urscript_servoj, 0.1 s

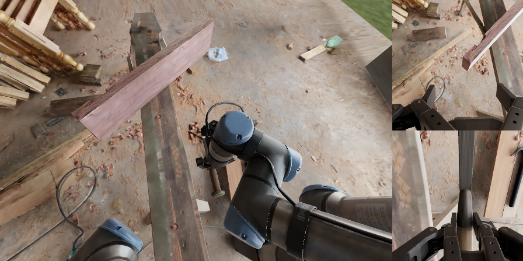R joints -37 -82 -138 -50 90 49, 309 -109 502, 0 0 -100, 6 -100 0, 26. L joints -45 -54 -110 -84 71 40, 376 372 851, 48 1 -88, 0 -100 -1, 88. Camera 153 20 1118, 45 -13 -89, -13 -99 8
servoj([-0.6400, -1.4320, -2.4002, -0.8752, 1.5747, 0.8596]) # right
rq_move(180) # right
servoj([-0.7879, -0.9480, -1.9228, -1.4609, 1.2396, 0.7057]) # left
rq_move(0) # left

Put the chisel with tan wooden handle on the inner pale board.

servoj([-0.7279, -1.6605, -2.4267, -0.6220, 1.5733, 0.7920]) # right
rq_move(255) # right
